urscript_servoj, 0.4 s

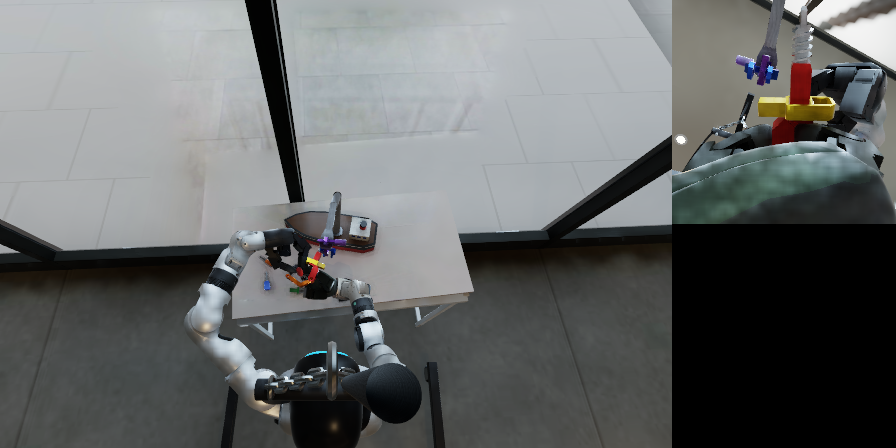R joints -45 6 -7 51 38 58 67, 285 37 229, 7 3 100, 41 91 -6, 16, tips -28 74 130, -23 92 128, -57 44 58. L joints -102 66 -99 21 -69 -12 -48, 278 73 300, -77 -50 -38, 58 -81 -10, 10, tips 21 70 119, 21 83 123, 50 34 46. Camera 26 -8 1100, 42 -2 -91, -2 -100 1
servoj([-0.7879, 0.0996, -0.1250, 0.8912, 0.6605, 1.0121, 1.1694]) # right
rq_move(212) # right
set_thumb([-0.028, 0.074, 0.130]) # right
set_index([-0.023, 0.092, 0.128]) # right
set_middle([-0.057, 0.044, 0.058]) # right
servoj([-1.7771, 1.1448, -1.7256, 0.3702, -1.1978, -0.2174, -0.8335]) # left
rq_move(229) # left
set_thumb([0.021, 0.070, 0.119]) # left
set_index([0.021, 0.083, 0.123]) # left
set_middle([0.050, 0.034, 0.046]) # left

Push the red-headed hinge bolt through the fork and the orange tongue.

servoj([-0.8042, 0.1306, -0.1172, 0.9080, 0.6569, 1.0167, 1.1503]) # right
rq_move(255) # right
set_index([-0.024, 0.092, 0.128]) # right
servoj([-1.7657, 1.1344, -1.7054, 0.3265, -1.2271, -0.1558, -0.7811]) # left
rq_move(255) # left
